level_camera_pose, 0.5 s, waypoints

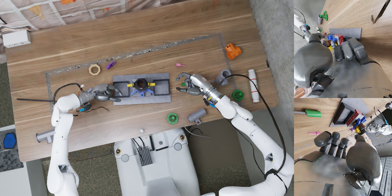R 158 1248 278, -86 50 -4, 1 -6 -100, 32, tips -50 -138 239, -47 -180 239, -11 -127 172, 11 -127 167, 23 -134 139. L -141 1262 208, 81 35 -48, 10 71 70, 36, tips -74 142 220, -73 189 222, -32 148 127, -13 151 125, 2 166 111. Camera 1384, 0 99 16, 100 0 0
R540812320414550496501494400032t500500500i500500500m500500500r500500500l500500500 L465815302581535452510571570036t500500500i500500500m500500500r500500500l500500500

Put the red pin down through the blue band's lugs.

R548819317446584495529513405034i500501500 L465815302580536453510570570037t500501500
